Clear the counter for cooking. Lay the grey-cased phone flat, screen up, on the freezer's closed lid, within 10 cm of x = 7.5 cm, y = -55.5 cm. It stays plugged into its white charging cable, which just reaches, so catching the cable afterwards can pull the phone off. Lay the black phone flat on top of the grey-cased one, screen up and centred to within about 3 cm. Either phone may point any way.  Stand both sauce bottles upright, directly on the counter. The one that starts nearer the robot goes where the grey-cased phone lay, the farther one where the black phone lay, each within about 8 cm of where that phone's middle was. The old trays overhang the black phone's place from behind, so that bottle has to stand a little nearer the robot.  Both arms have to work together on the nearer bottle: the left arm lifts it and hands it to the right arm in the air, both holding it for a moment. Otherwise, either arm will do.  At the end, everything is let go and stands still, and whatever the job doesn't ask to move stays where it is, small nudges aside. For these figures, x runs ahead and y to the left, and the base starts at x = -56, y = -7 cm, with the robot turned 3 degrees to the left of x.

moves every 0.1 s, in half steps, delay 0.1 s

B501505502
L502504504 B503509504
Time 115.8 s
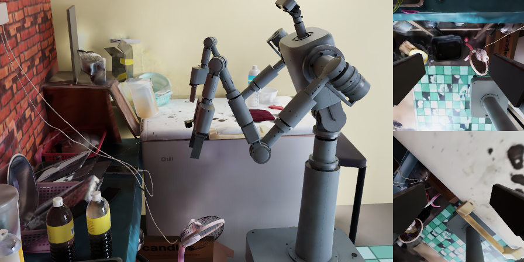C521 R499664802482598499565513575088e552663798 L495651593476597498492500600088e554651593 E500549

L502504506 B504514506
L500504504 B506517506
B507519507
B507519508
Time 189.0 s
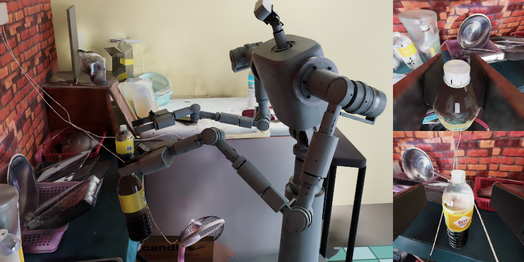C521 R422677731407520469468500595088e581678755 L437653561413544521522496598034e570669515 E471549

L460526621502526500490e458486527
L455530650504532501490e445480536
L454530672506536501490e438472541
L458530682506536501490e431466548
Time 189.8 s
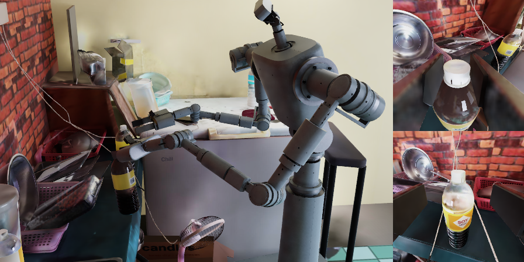C521 R422677731407520469468500595088e581678755 L420666628432538562564491576034e546657532 E471549

L470512623506516509490e443442556
L468508599502510510490e449442555
L466506575500506510490e456444552
L467500554500504510490e465450547
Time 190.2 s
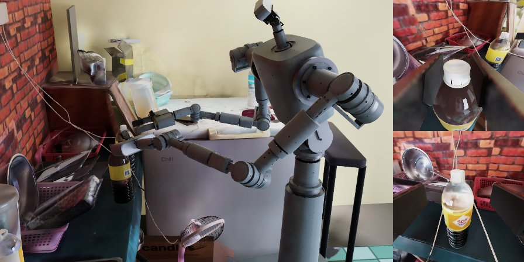C521 R422677732407520469468500595088e581678755 L414668651437532570573493569034e534646543 E471549

L472498537497502509490e474458539
L477494522499500506490e482468527
L486494513e491480516
L495496505e497492507
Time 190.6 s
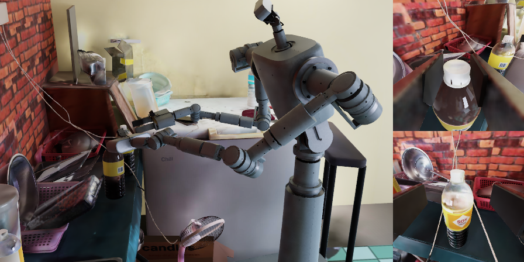C521 R422677732407520469468500595088e581678755 L407668660436528571574499567034e528637551 E471549

hold
hold
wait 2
L500508500
L500518500
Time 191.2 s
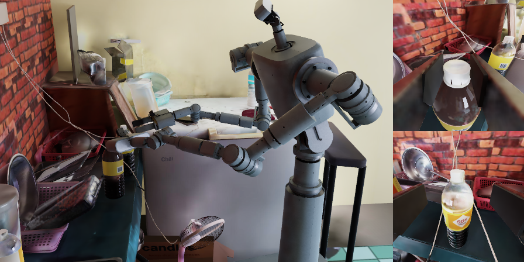C521 R422677732407520469468500595088e581678755 L407668661436527571574499567034e528637552 E471549

L500522500e511518516
L500522498e516524520
L500516500
L500512502
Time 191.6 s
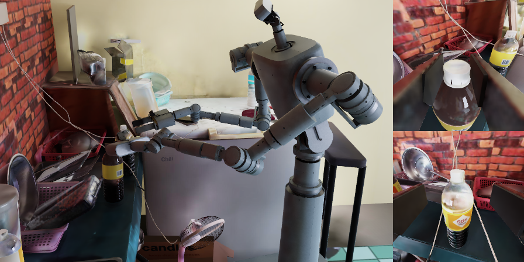C521 R422677732407520469468500595088e581678755 L407672661436527572574499567034e529639554 E471549

L500510502
L500510500e516522520
L500506500500498500521e515522518
L500502500502498500521
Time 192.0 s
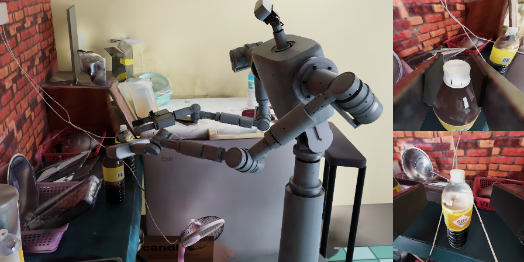C521 R422677732407520469468500595088e581678755 L407674661435527571574499567038e531641556 E471549

L500498500500500502511
hold
L502504500
L502504500
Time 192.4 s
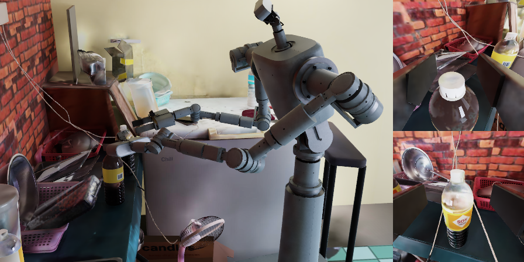C521 R422677732407520469468500595088e581678755 L407672662435525571574500568054e531641557 E471549

L507498493500500498535
L514490485500500498535
L515488481500500500518
L515490481e525534492
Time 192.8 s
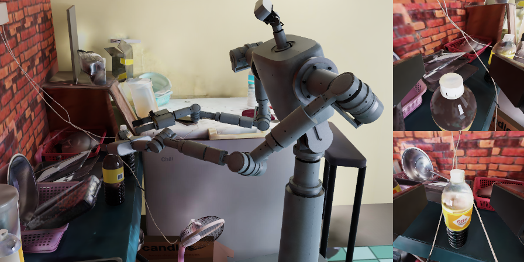C521 R422677732407520469468500595088e581678755 L408669660435525571574500567089e533644555 E471549

L512494488e520526501
L512492488
L515490483
L515490483
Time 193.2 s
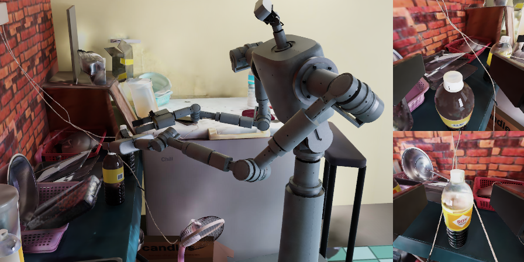C521 R422677732407520469468500595088e581678755 L411667657435525571574500567089e537649553 E471549

L515490483
L510494486
L505500495
L502504498
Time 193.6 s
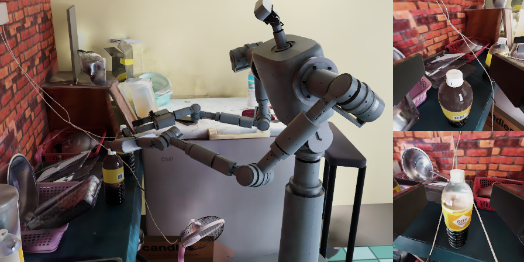C521 R422677732407520469468500595088e581678755 L414664654435525571574500567089e539652551 E471549

L500504500
L500504500
L502504500
L502504498
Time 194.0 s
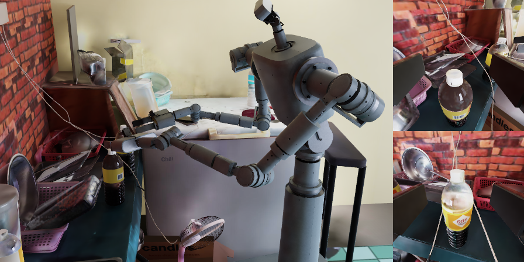C521 R422677732407520469468500595088e581678755 L414664654435525571574500568089e539653550 E471549

L500504500
L500504500
L502504498
L502504500
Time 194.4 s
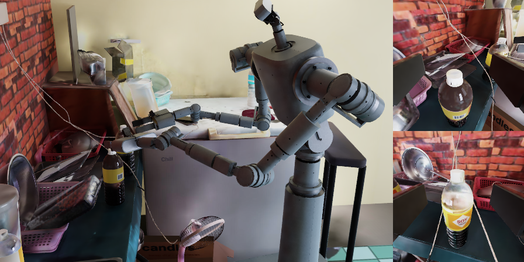C521 R422677732407520469468500595088e581678755 L414664654435525571574500568089e539653550 E471549

L500506500
L500506498
hold
L502504500
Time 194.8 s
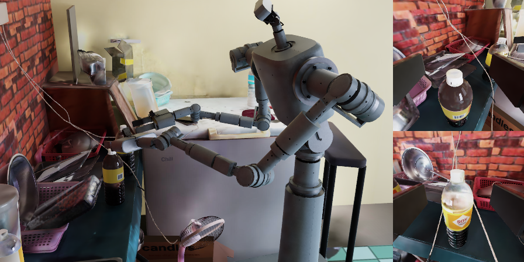C521 R422677732407520469468500595088e581678755 L414664654435525571574499568089e539653550 E471549

hold
hold
L500504500
L500504500
done
